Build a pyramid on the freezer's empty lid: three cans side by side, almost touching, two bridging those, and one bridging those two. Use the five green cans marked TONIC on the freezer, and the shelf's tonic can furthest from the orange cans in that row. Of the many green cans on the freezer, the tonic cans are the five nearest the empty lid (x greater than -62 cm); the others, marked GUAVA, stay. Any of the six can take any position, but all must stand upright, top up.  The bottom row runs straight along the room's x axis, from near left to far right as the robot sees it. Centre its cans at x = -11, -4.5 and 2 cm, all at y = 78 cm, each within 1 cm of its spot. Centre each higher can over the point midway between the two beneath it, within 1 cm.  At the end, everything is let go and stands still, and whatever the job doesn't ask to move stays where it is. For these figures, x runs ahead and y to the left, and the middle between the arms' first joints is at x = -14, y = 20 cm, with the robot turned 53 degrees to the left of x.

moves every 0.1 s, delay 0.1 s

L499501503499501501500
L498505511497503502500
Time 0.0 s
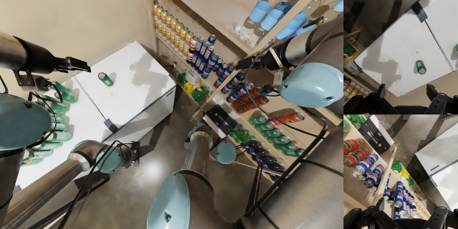C573 R584591333498588547400500495087 L406589326499588547400501496087

L495512523495506505500
L491521538491510508500
L485533553488515510500
L477546566484519512500
L468561576481523512500
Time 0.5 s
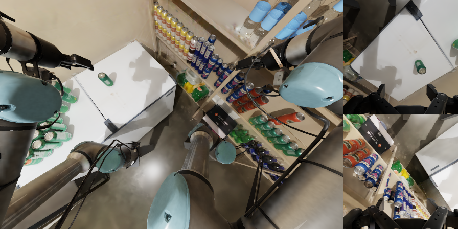C573 R584591333498588547400500495087 L404594333497591541400495504087

L459576581479525511500
L450590582478527509500
L458574563483521506500
L452582559483522504500
L448590553483522502500
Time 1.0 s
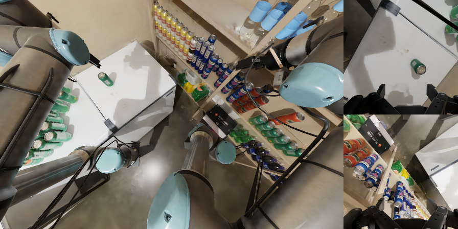C573 R584591333498588547400500495087 L393615356494597523405488530087

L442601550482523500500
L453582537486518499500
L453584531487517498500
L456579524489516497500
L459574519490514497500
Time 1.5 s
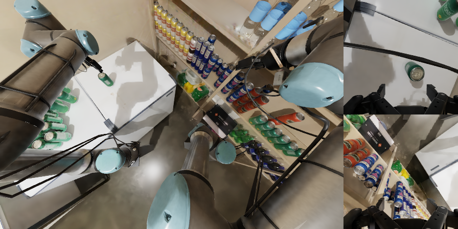C573 R584591333498588547400500495087 L378641370497600508414493550087

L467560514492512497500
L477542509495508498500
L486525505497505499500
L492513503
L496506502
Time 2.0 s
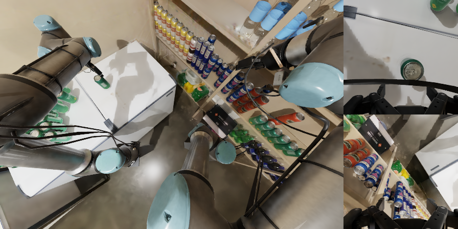C573 R584591333498588547400500495087 L369657374500600500420500560087

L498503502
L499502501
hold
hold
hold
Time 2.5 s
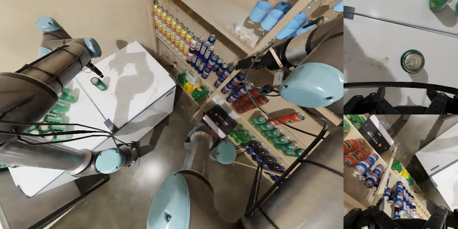C573 R584591333498588547400500495087 L368658374500600500420500561087

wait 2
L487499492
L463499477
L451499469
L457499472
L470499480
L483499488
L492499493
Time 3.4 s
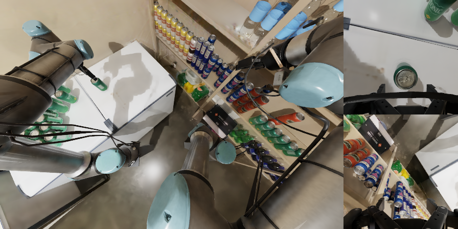C573 R584591333498588547400500495087 L358658368500600500420500561087

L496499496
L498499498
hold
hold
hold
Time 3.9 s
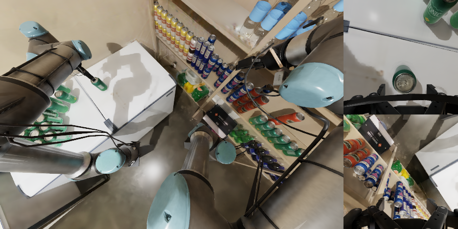C573 R584591333498588547400500495087 L356658366500600500420500561087

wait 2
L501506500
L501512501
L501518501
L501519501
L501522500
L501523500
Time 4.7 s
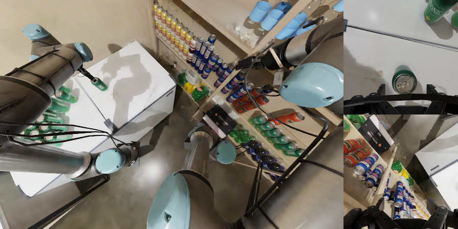C573 R584591333498588547400500495087 L356661367500600500420500561087

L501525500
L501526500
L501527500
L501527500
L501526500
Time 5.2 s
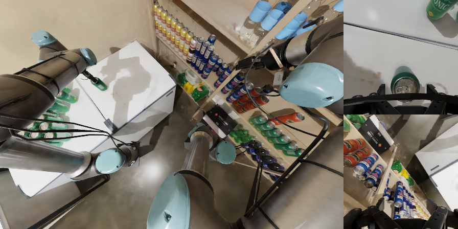C573 R584591333498588547400500495087 L356667367500600500420500561087

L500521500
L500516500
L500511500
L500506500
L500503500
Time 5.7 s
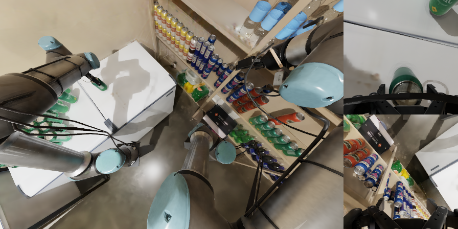C573 R584591333498588547400500495087 L356672367500600500420500561087

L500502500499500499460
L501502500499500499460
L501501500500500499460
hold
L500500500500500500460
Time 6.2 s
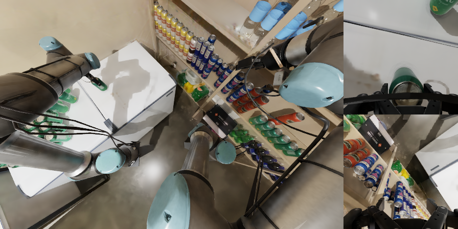C573 R584591333498588547400500495087 L356673366500600500420500561070

L500500500500500500460
L500500500500500500460
L500500500500500500460
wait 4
L500496500
L501492500
L502487500
L504481501
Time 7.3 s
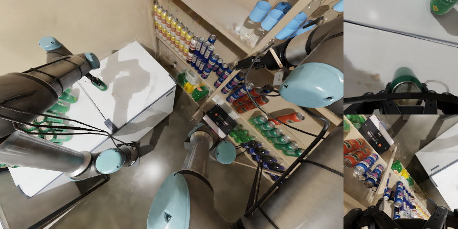C573 R584591333498588547400500495087 L356673366500600499420501561063

L505476501
L507474501
L507473501
L506476501
L505482501
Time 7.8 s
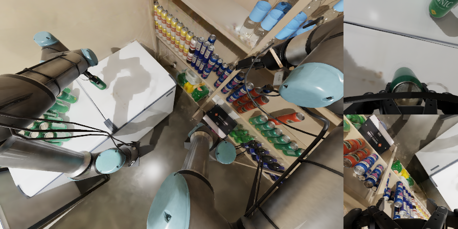C573 R584591333498588547400500495087 L358667366500600499420501561063

L503487501
L502492501
L501494501
L501496501
L501496501
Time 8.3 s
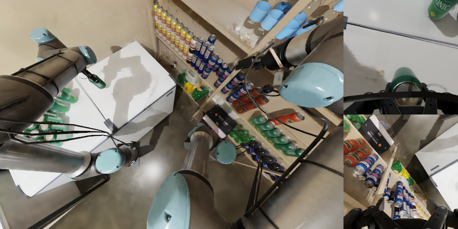C573 R584591333498588547400500495087 L358664366500600499420501561063

L501497501
L501498501
hold
hold
hold
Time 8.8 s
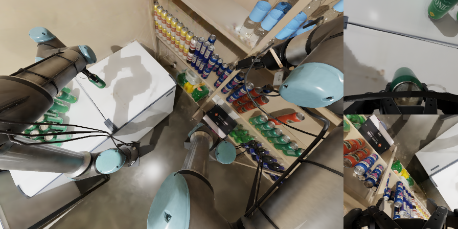C573 R584591333498588547400500495087 L359663367500600500420500561063

hold
L510501504
L539502513500503500490
L580504523500506500490
L625505529500510500490
L610505523500509500490
L636506519500511500490
L602505511500509500490
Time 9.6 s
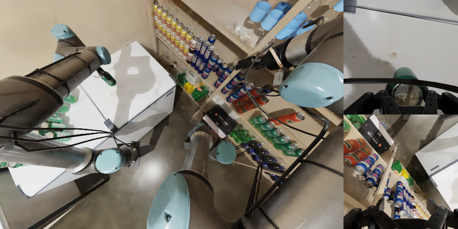C573 R584591333498588547400500495087 L382664373500600500424500565063

L624506505500511500490
L635506497500511500490
L610506495500509500490
L607505490500509500490
L584505488499507500490
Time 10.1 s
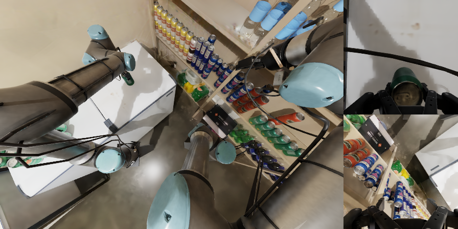C573 R584591333498588547400500495087 L419665375500600500432500573063

L559504490499505500490
L537503493499503500490
L520502495
L509501497
L504501498
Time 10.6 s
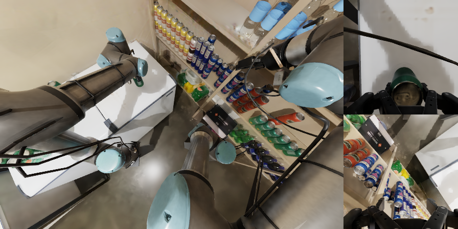C573 R584591333498588547400500495087 L436666372500600500436500576063

L501501498
L500501498
hold
hold
hold
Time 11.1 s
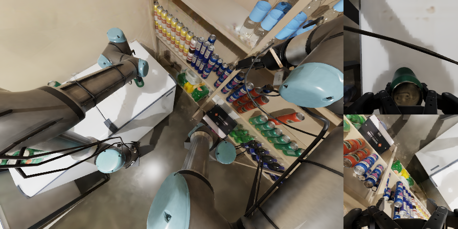C573 R584591333498588547400500495087 L437666372500600499436501577063

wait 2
L500506501
L500512501
L500516501
L500519501
L500518501
L500515501
L500512501
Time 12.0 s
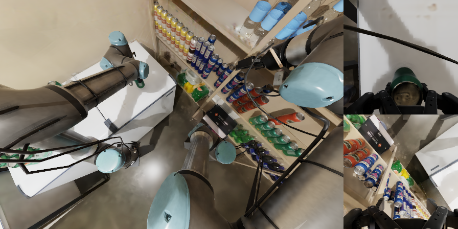C573 R584591333498588547400500495087 L437670372500600500436501577063

L500509500500500500524
L500506500500500500524
L500504500500500500524
L500503500500500501524
L500503500500500501523
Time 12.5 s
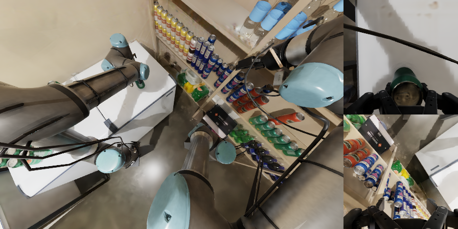C573 R584591333498588547400500495087 L437672372500600500436501577070

L500503500500500501509
L500502500
hold
hold
hold
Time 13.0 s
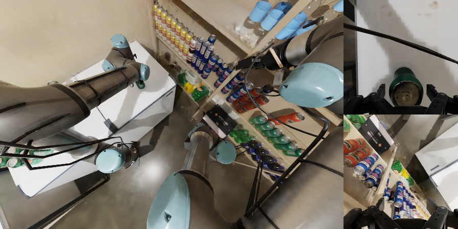C573 R584591333498588547400500495087 L437673372500600500436500577087

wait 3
L500493500
L500487500
L500482500
L500476501
L500479501
L500478501
L500477501
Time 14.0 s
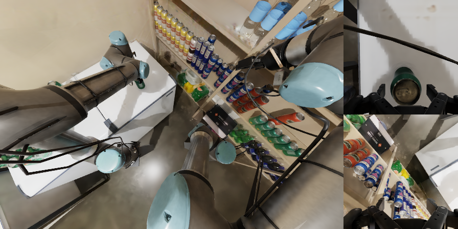C573 R584591333498588547400500495087 L437668372499600499436500577087

L500476501
L500474501
L500478501
L500484501
L500489501
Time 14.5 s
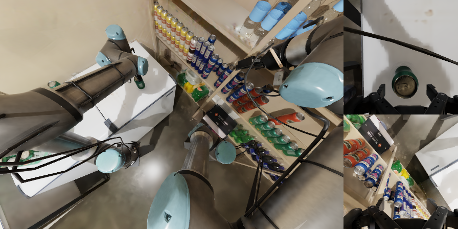C573 R584591333498588547400500495087 L437662372499600499436500577087

L500493501
L500495501
L500497501
L500497501
hold
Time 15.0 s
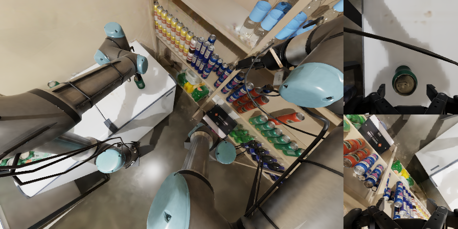C573 R584591333498588547400500495087 L437660372499600500436500577087

hold
hold
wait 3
L494501501
L474501505500497500500
L445500511500494500500
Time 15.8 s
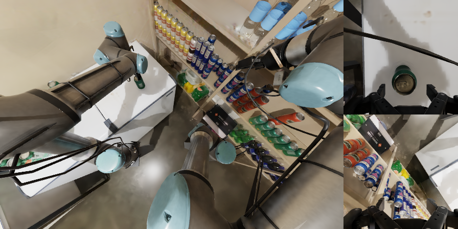C573 R584591333498588547400500495087 L436660372500600500436500577087

L408499515500490500500
L371500514500486500500
L389500510500488500500
L364500502499486500500
L398500498499489500500
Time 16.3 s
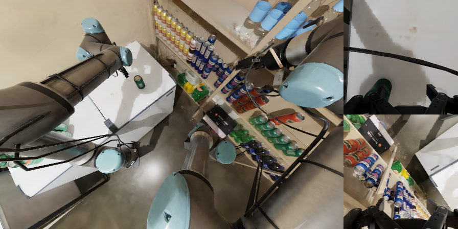C573 R584591333498588547400500495087 L410659376500600500428500570087

L369500488499486500500
L399501488500489500500
L368501475500486500500
L398501478500489500500
L368501462500486500500
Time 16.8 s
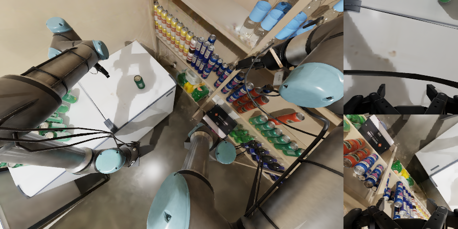C573 R584591333498588547400500495087 L375659374500600500420500560087

L399501468499490500500
L374501451499487500500
L404501460499490500500
L385501443500487500500
L377502429500486500500
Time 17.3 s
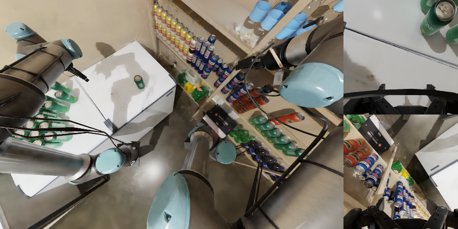C573 R584591333498588547400500495087 L340658363500600500413500549087

L400502439500489500500
L401502432500488500500
L415502436500490499500
L431502445499492499500
L452502460499494499500
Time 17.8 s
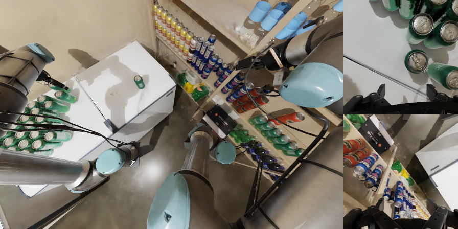C573 R584591333498588547400500495087 L309658345500600500408500538087

L471502475499496500500
L485502487
L493502494
L497502497
L498503498
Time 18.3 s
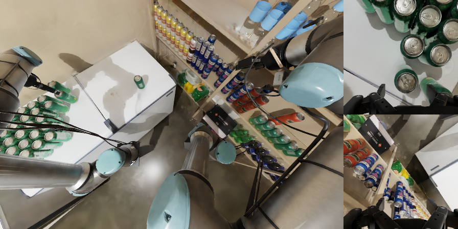C573 R584591333498588547400500495087 L300658337500600500406500534087

L499502499
L500502500
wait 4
L500506501
L498512501
L497517502
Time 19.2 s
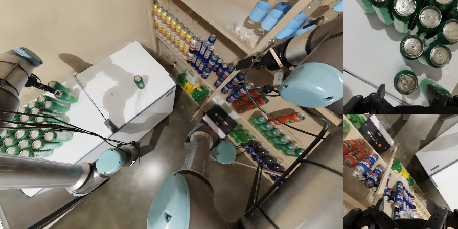C573 R584591333498588547400500495087 L300659337500600499406500534087

L497521501
L498523501
L498524500
L499525500
L499525499
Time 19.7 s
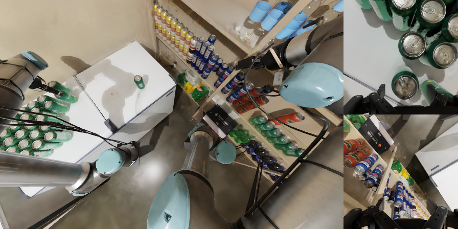C573 R584591333498588547400500495087 L299665338500600499406500534087

L500524499
L500523499
L500519499
L500513499
L499509499
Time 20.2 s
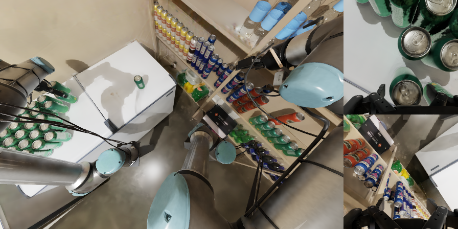C573 R584591333498588547400500495087 L299672338500600499406500534087

L499504499
L499501499
L499500499500500500460
L500499499500500500460
L500499499500500500460
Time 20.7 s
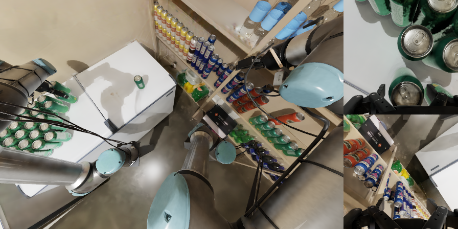C573 R584591333498588547400500495087 L299673337500600499406500534087

hold
L500499499500500500460
L500499500500500500460
L500499500500500500460
L500499500500500500460
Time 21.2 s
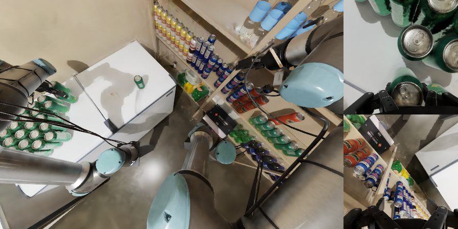C573 R584591333498588547400500495087 L299674337500600499406500534063

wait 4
L500495500
L500491500
L502486501
L503481502
L504479502
L506477503
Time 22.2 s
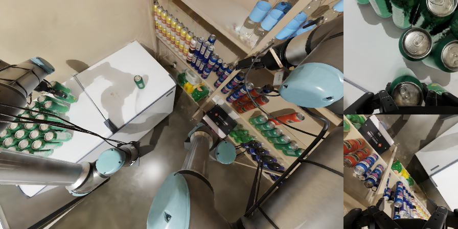C573 R584591333498588547400500495087 L299671337500600499406500534063

L506476503
L506478503
L504483502
L503489502
L502494502
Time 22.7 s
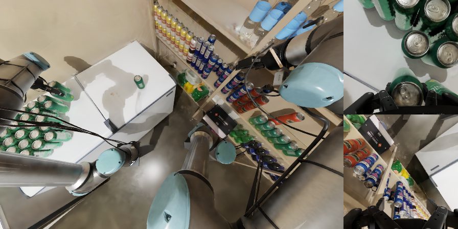C573 R584591333498588547400500495087 L301665337500600499406500534063

L501497502
L500498501
hold
hold
hold
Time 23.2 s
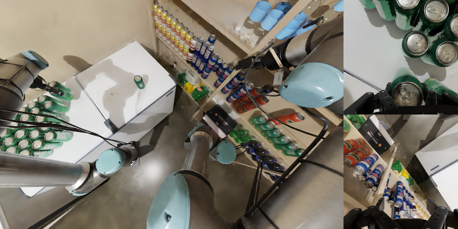C573 R584591333498588547400500495087 L301663338500600499406500534063

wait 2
L507501505500501500490
L529501520500504500490
L563501540500509499490
L603502560500513499490
L592501552500512499490
L623502559500515500490
L595501542500512500490
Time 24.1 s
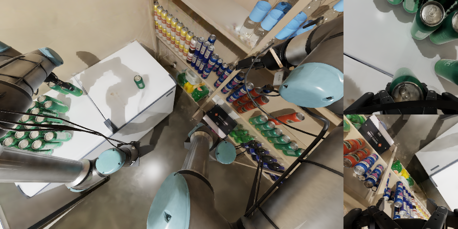C573 R584591333498588547400500495087 L320663350500600500409500542063

L627502545500515500490
L599502531500512500490
L631503531500516500490
L602503521500512500490
L631504518500516500490
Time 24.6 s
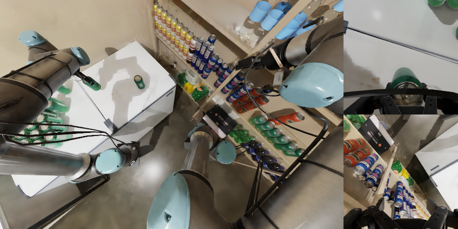C573 R584591333498588547400500495087 L354664362500600500416500555063

L601504511500512500490
L625505505500515500490
L637506495500517500490
L611505493500514500490
L612506486500515500490
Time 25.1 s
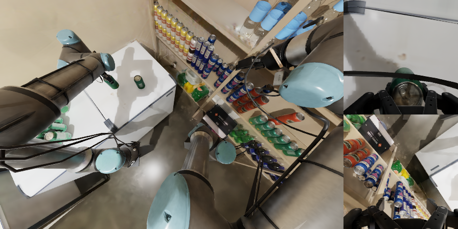C573 R584591333498588547400500495087 L390665365500600500426500567063

L598506482500513500490
L580505483500511500490
L557504486500508500490
L534503490500505500490
L518502494
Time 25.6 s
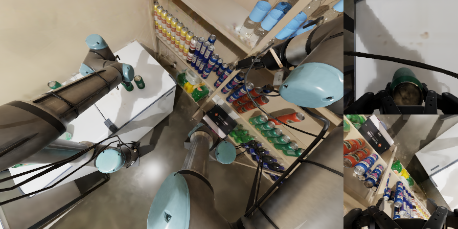C573 R584591333498588547400500495087 L417666361500600500435500576063

L509501496
L504501498
L502501498
hold
hold
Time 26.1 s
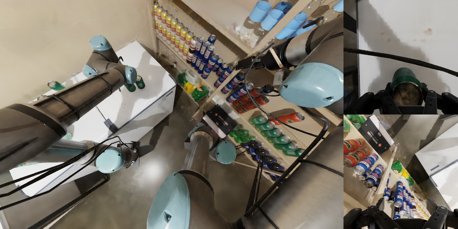C573 R584591333498588547400500495087 L420666360500600500436500577063

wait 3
L503504502
L507508503
L511513504
L513516504
L511516504
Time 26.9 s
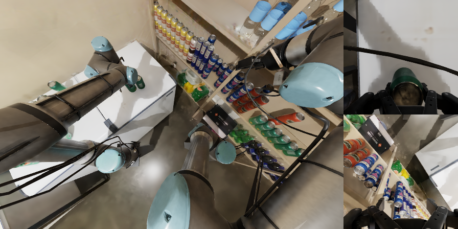C573 R584591333498588547400500495087 L422667360500600500436500577063

L508516502
L505514501
L502512501
L501509500499500500524
L500506500499500500524
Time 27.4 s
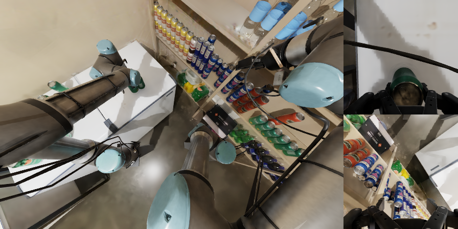C573 R584591333498588547400500495087 L424671361500600500436500577063

L500504500499500500524
L500503500499500500524
L500502500500500500524
L500501500500500500509
hold
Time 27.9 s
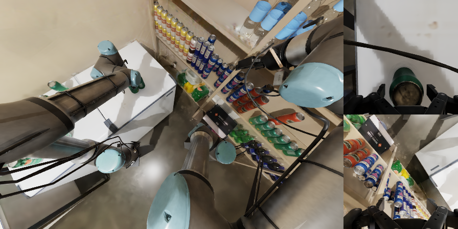C573 R584591333498588547400500495087 L424673361500600500436500577087

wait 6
L500494500
L500488500
L500482500
L500477501
L500479501
L500478501
